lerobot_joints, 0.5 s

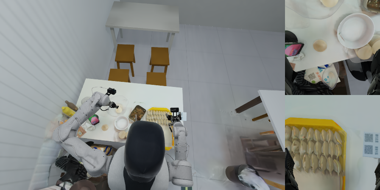R joints -88 -73 92 -126 -74 1 65, 461 -258 217, 81 9 -58, 13 -99 3, 120. L joints 11 -27 -29 -105 8 22 -87, 444 293 312, 23 -9 -97, -28 -96 2, 108. Camera 30 -1 1364, 46 3 -89, 10 -99 2
{"right_j1.pos": -88.1, "right_j2.pos": -73.4, "right_j3.pos": 91.6, "right_j4.pos": -126.2, "right_j5.pos": -74.4, "right_j6.pos": 0.9, "right_j7.pos": 64.6, "right_grip.pos": 100, "left_j1.pos": 11.1, "left_j2.pos": -26.8, "left_j3.pos": -28.5, "left_j4.pos": -104.6, "left_j5.pos": 7.6, "left_j6.pos": 21.5, "left_j7.pos": -87.4, "left_grip.pos": 90}

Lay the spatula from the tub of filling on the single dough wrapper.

{"right_j1.pos": -88.1, "right_j2.pos": -73.4, "right_j3.pos": 91.6, "right_j4.pos": -126.2, "right_j5.pos": -74.4, "right_j6.pos": 0.9, "right_j7.pos": 64.6, "right_grip.pos": 100, "left_j1.pos": -19.7, "left_j2.pos": -40.8, "left_j3.pos": 12.4, "left_j4.pos": -88.1, "left_j5.pos": -11.2, "left_j6.pos": 21.4, "left_j7.pos": -87.5, "left_grip.pos": 81}
